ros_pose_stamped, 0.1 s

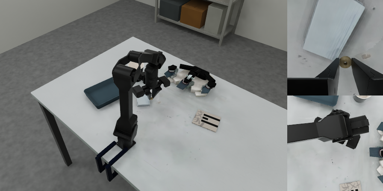R 259 78 50, 0 1 -100, 95 -32 0, 15. Camera -400 -459 878, 54 48 -69, 67 -74 0
pose: {position: {x: 0.2586, y: 0.0784, z: 0.0503}, orientation: {x: -0.813, y: -0.583, z: -0.003, w: 0.003}}
gripper: {position: 0.0147}

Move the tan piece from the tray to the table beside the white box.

pose: {position: {x: 0.2564, y: 0.0338, z: 0.0461}, orientation: {x: -0.816, y: -0.577, z: -0.001, w: 0.003}}
gripper: {position: 0.0103}
